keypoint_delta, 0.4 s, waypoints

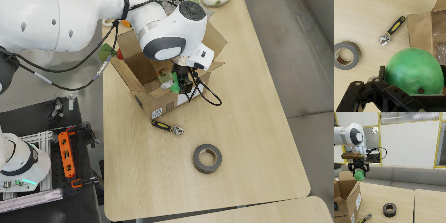R 43 808 526, -7 100 3, -37 -5 93, 76. Camera 1206, 1 89 45, 100 -1 0

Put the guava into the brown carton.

R525472666510495532534505455
